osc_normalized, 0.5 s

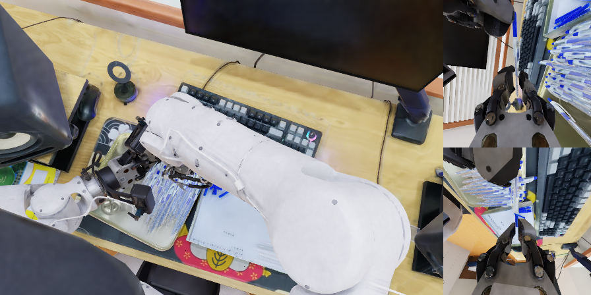R 361 6 141, -1 -2 -100, 98 -21 0, 4. L 373 97 108, 78 -59 -22, -39 -17 -91, 8. Camera 205 -112 958, 25 8 -96, 31 -95 0

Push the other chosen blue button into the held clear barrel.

[0.014, 0.077, -0.023, 0.000, 0.000, 0.000, 0.68, 0.000, 0.000, 0.000, 0.000, 0.000, 0.000, 1.00]
